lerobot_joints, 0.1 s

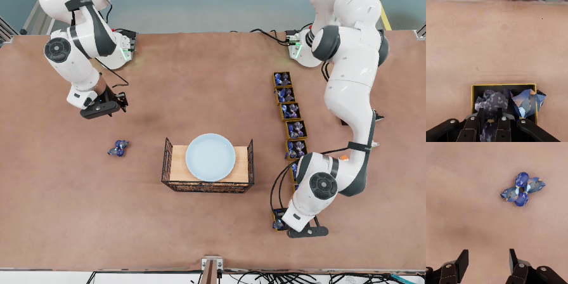R joints 21 -10 -2 -151 1 141 0, 396 -386 152, 0 0 -100, 32 -95 0, 57. L joints -14 67 -5 -52 13 131 -26, 817 317 29, 23 2 -97, 6 -100 -1, 20. Camera 825 29 934, -35 -2 -94, 0 100 -2
{"right_j1.pos": 20.7, "right_j2.pos": -10.1, "right_j3.pos": -1.7, "right_j4.pos": -150.8, "right_j5.pos": 0.6, "right_j6.pos": 140.9, "right_j7.pos": 0.3, "right_grip.pos": 64, "left_j1.pos": -13.9, "left_j2.pos": 67.3, "left_j3.pos": -5.2, "left_j4.pos": -52.0, "left_j5.pos": 13.4, "left_j6.pos": 131.0, "left_j7.pos": -26.1, "left_grip.pos": 22}

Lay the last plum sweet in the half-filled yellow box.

{"right_j1.pos": 20.7, "right_j2.pos": -10.1, "right_j3.pos": -1.7, "right_j4.pos": -150.8, "right_j5.pos": 0.6, "right_j6.pos": 141.0, "right_j7.pos": 0.3, "right_grip.pos": 64, "left_j1.pos": -13.8, "left_j2.pos": 70.0, "left_j3.pos": -5.6, "left_j4.pos": -47.7, "left_j5.pos": 12.9, "left_j6.pos": 130.2, "left_j7.pos": -25.2, "left_grip.pos": 0}
